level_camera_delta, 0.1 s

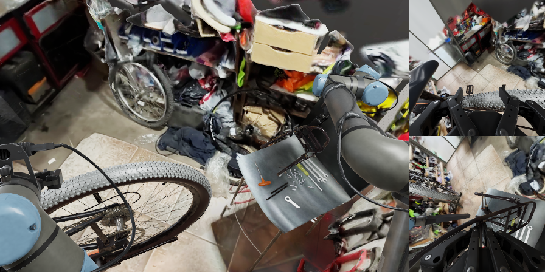R 424 879 673, -56 79 -24, 53 57 63, 10. L -395 517 271, -50 64 59, 86 30 41, 87. Camera 1184, 0 80 60, 100 0 0

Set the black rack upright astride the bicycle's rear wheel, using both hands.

R497485498506516506490 L500494510504500503500
